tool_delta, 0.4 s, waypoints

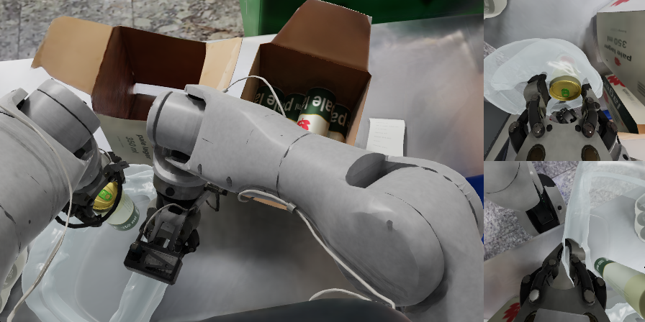R -122 756 110, -22 73 -64, -95 0 32, 2. L -216 727 215, -1 100 0, 57 0 82, 61. Camera 912, 0 94 35, 100 0 0

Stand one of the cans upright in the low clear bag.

R500500500499500499498 L499499525500500500471
